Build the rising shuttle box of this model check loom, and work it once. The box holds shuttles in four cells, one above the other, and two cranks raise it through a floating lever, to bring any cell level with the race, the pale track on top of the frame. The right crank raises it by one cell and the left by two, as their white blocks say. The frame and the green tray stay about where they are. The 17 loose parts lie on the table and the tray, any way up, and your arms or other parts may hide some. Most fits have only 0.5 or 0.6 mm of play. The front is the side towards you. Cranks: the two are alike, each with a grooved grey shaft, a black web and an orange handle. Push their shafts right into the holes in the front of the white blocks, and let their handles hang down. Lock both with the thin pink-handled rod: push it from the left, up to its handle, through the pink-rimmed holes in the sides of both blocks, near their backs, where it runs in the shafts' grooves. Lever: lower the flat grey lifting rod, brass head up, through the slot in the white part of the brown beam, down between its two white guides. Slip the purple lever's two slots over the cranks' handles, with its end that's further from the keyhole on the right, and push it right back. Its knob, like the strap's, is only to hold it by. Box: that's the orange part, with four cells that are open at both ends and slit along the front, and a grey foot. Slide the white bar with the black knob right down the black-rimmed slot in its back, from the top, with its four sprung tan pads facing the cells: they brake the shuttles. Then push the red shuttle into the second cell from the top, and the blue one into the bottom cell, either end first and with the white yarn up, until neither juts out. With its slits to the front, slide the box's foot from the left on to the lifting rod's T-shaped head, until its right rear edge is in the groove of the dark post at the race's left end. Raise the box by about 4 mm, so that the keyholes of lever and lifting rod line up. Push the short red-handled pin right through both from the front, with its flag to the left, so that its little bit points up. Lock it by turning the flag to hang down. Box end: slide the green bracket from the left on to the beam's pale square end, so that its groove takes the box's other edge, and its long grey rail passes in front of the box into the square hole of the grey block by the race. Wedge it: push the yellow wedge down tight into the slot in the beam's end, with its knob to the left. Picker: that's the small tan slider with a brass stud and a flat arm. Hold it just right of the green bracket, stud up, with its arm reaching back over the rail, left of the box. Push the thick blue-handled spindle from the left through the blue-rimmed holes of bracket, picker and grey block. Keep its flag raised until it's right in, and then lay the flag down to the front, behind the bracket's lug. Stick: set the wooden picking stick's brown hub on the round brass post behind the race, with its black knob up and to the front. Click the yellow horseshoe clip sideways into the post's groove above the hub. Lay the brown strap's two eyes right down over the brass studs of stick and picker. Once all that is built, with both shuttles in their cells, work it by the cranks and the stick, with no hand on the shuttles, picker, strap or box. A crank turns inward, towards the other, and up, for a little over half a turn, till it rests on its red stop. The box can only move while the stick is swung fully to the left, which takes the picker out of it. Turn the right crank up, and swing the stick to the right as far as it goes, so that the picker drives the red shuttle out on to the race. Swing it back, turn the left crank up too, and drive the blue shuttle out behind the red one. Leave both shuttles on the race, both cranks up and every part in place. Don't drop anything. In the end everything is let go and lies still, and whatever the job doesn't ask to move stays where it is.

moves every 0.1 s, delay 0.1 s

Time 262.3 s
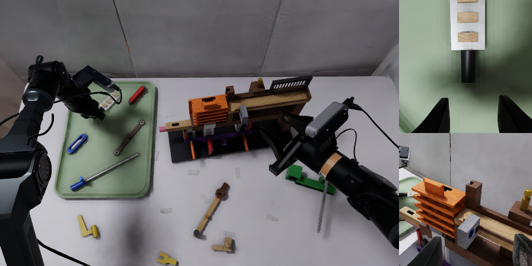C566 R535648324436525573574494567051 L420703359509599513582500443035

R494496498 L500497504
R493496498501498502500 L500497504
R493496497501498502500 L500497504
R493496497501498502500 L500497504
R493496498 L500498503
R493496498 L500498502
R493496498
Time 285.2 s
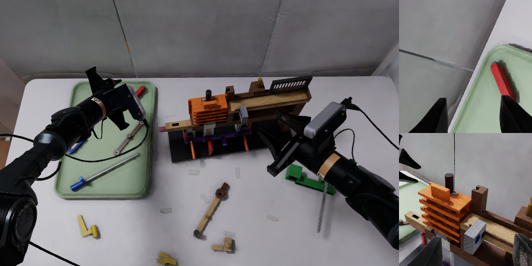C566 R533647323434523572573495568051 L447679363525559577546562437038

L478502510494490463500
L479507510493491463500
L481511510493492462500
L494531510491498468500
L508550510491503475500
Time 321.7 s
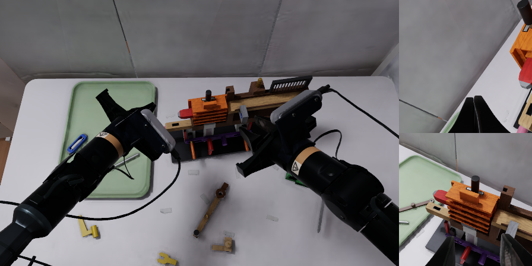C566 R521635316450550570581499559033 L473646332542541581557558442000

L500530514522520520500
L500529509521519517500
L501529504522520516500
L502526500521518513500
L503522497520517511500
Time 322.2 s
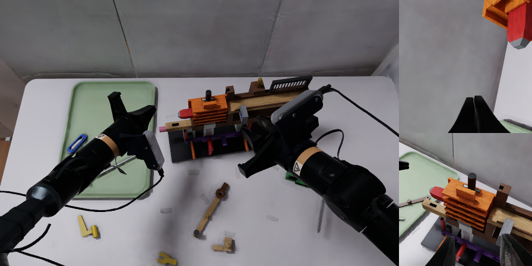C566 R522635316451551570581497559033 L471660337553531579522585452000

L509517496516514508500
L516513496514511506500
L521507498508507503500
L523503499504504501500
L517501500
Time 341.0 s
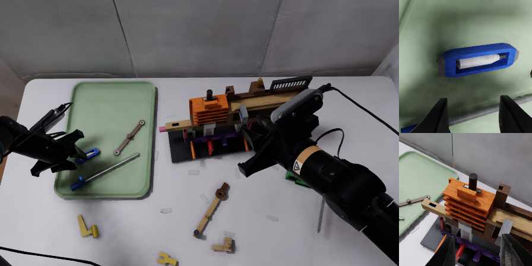C566 R522635316451552570581496559033 L416705322542591506574462556037

L497494496487467487500
L497493497488469487500
L497493498488470487500
L497493499489472488500
L498494499489473488500
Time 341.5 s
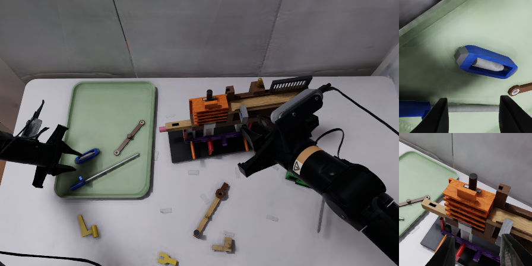C566 R522635316451552570581496559033 L414703322551585514535465587037

L497494499489475488500
L497493499489476488500
L497493499490477488500
L498494499490478488500
L497494499491479488500
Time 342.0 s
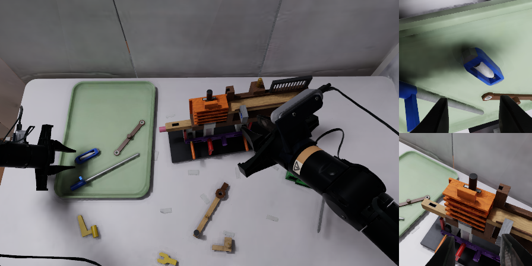C566 R522635316451552570581496559033 L412702323555580522498474597037

L497494500491480488500
L497494500492481488500
L498495500491481487500
L498496500491481487500
L497497500491481487500
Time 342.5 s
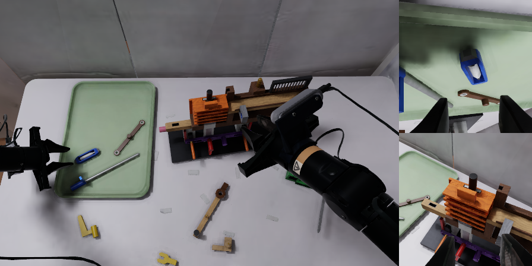C566 R522635316451552570581496559033 L409701323558575531468486594037

L501503501493485489500
L504509503494489491500
L504507502496494494500
L502504501498496497500
hold
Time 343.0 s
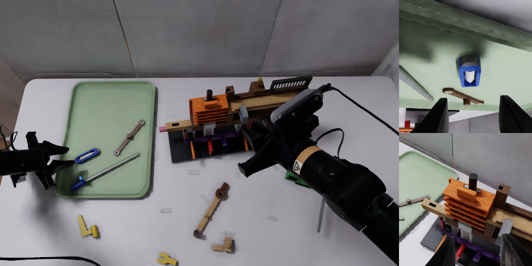C566 R522635316451552570581496559033 L409703324560571536451497587037

hold
hold
hold
L506509502
L510519504
L512523505500500498500
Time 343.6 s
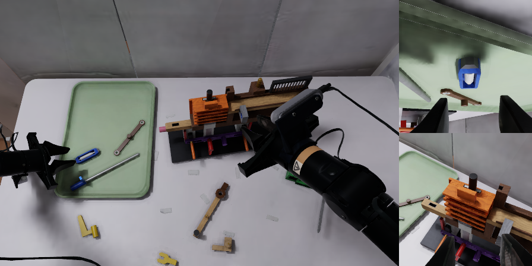C566 R522635316451552570581496559033 L410705325560571537449499586037

L510522504
L507515504
L505510503
L503505502
L501503501
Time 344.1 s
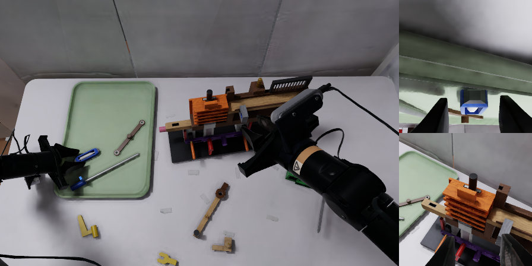C566 R522635316451552570581496559033 L413712326561570537449500586037

L501502500
hold
hold
L501501499500501500463
L501501499500501500463
L500501499500501501479
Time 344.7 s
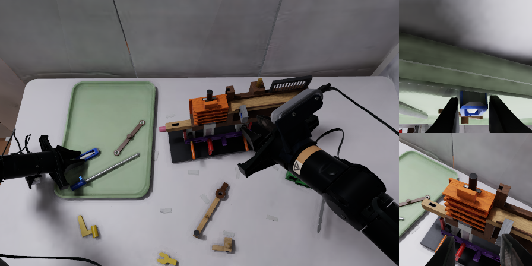C566 R522635316451552570581496559033 L413712326561570537449500586020

L500501500500501501482
L500501500500501500482
L500501499500501501482
L502484501501502501490
L504466502502503501490
L521452503501506500490
L538445502500508498490
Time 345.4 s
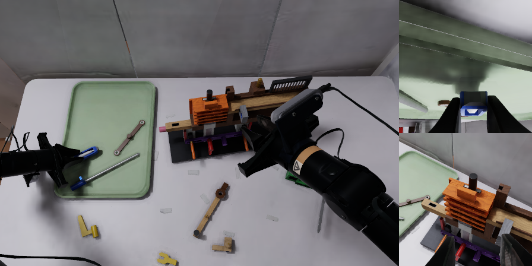C566 R522635316451552570581496559033 L414707327561570537450498587019

L554446499499511497490
L560449496499512497490
L563453498499513498490
L564455501499514499490
L565458509500515500490
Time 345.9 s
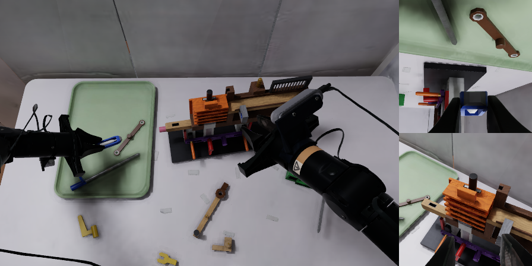C566 R522635316451552570581496559033 L436688328567569527463500593019

L566461514500515501490
L565466514500513502490
L563472511500511502490
L552482507499508501490
L543489505499505501490
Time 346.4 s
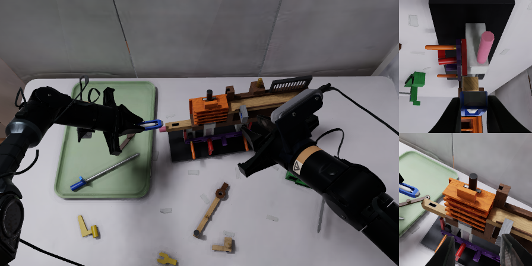C566 R522635316451552570581496559033 L464674335570570515481498598019

L532494503
L526497503
L514498504
L505498505
L500497505
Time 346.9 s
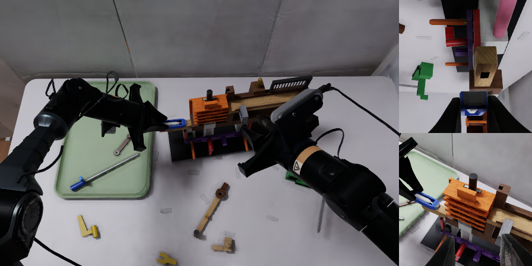C566 R522635316451552570581496559033 L476673335571570510486501599019

L499497505
L499497504
L499497504
L499497504
L499497504
L499497504
L499497504
L499498503
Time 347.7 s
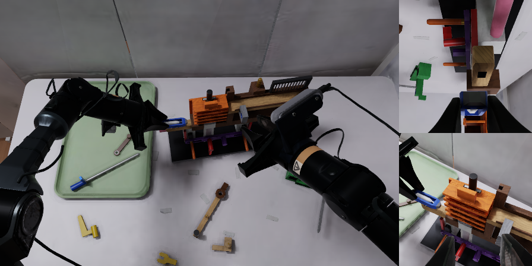C566 R522635316451552570581496559033 L476673335570570511485500599019

L499499502
hold
hold
L502500501501499499490
L505500502
L507500501501498499490
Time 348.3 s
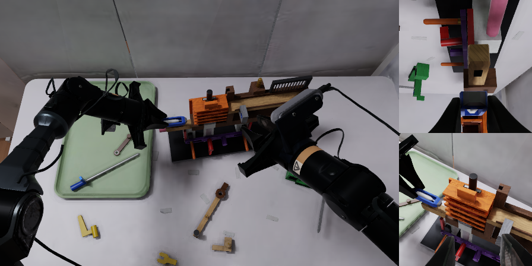C566 R522635316451552570581496559033 L476672336570571512485499599019

L509500500
L507500499
L504500498
L502501498
L502501498
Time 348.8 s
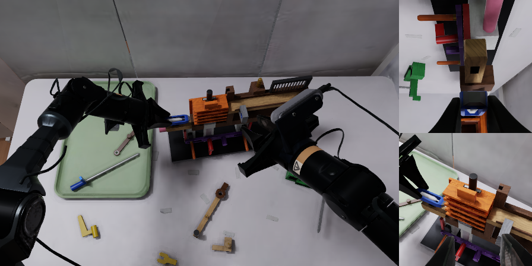C566 R522635316451552570581496559033 L478672337570570514484497599019

L502501498
L501501498
L501501498
L501501498
L501501498
L501500498
L501500498
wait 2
L495500498
L490500496
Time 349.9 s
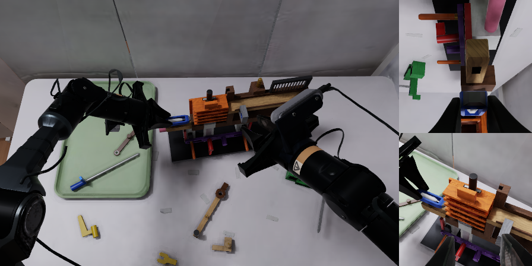C566 R522635316451552570581496559033 L478673337570570513483498599019

L491499497
L493497500
L499496501
L504496501
L506496502
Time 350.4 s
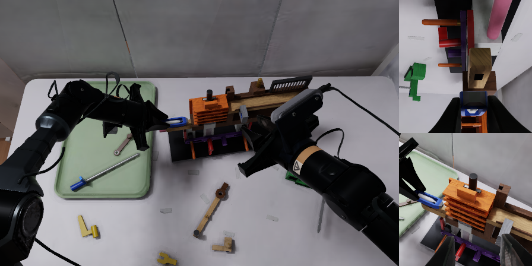C566 R522635316451552570581496559033 L477673336570570513482499598019

L509496503
L507496503
L504497503
L501498503
L500498503
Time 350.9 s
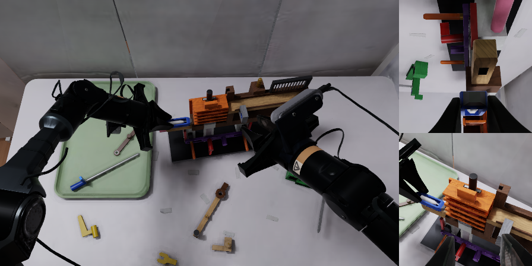C566 R522635316451552570581496559033 L479673336570570513483499599019

L500498503
L500498502
L500498502
L500499502
L500499502
L500499502
L500499502
L500499502
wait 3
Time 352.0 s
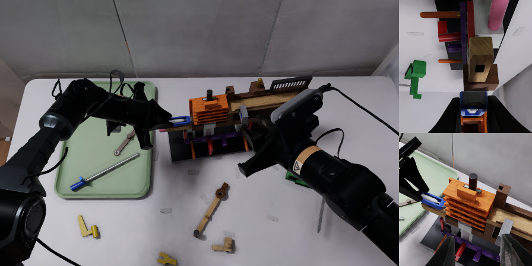C566 R522635316451552570581496559033 L479672336570570513483498599019

hold
L502500501
L504500502
L506500502
L507500501
L507500500
L507500500
L507500501
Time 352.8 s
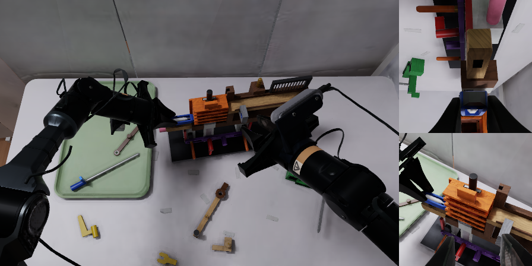C566 R522635316451552570581496559033 L482672337570570513483498599019

L507501501
L504501500
L502500500
hold
hold
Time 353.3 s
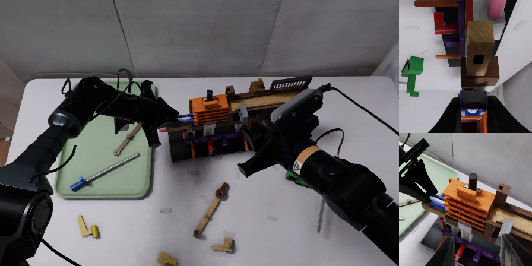C566 R522635316451552570581496559033 L484672338570570513483499598019

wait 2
L502500499500500500506
L504501498
L506500499
L508500499
L509500500
L509500501
